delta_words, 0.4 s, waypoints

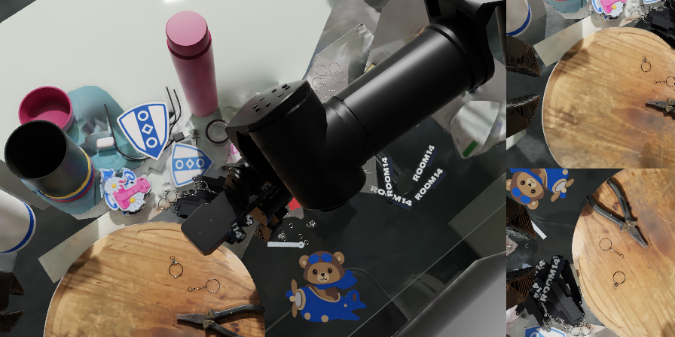R -4 848 163, -9 99 -11, -71 2 71, 34. L -354 826 34, 26 97 3, 8 1 -100, 23. Camera 976, 0 96 28, 100 0 0

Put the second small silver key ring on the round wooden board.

R right 81 up 11 away 45 tipaway 3 cw 10 tipright 3 open 1 L right 0 tipaway 0 open 1
